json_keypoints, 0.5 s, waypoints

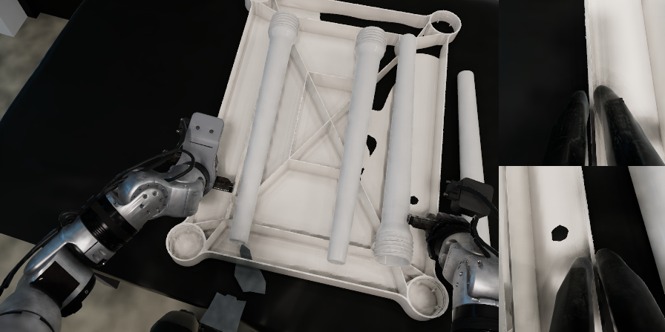R 396 -226 30, 59 9 -80, 14 -99 -1, 3. L 369 142 30, 64 11 -76, 13 -99 -4, 4. Camera 89 -38 714, 39 15 -91, 35 -94 0
{"right": {"points": [324.7, -236.3, 125.9, 394.4, -214.5, 30.0, 397.5, -237.1, 29.8]}, "left": {"points": [292.5, 128.1, 120.9, 370.7, 130.2, 29.1, 367.5, 153.6, 30.0]}}

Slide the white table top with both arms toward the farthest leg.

{"right": {"points": [329.1, -239.6, 124.0, 400.7, -219.4, 29.3, 403.4, -239.2, 29.2]}, "left": {"points": [297.4, 125.4, 117.7, 378.0, 129.3, 28.4, 375.3, 149.1, 29.0]}}
